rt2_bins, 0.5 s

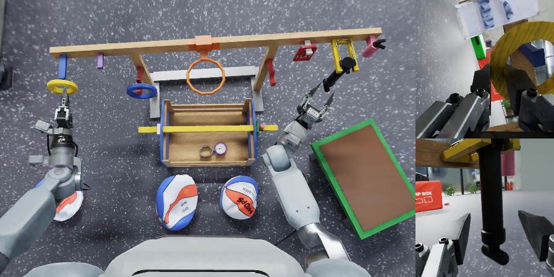R 548 -412 310, 80 -58 18, -59 -81 0, 53. L 519 467 353, 100 7 0, 2 -26 96, 15. Camera 155 -8 1213, 24 1 -97, 0 -100 -1

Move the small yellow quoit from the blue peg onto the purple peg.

0 128 128 128 128 128 128 122 119 127 128 128 128 128 248
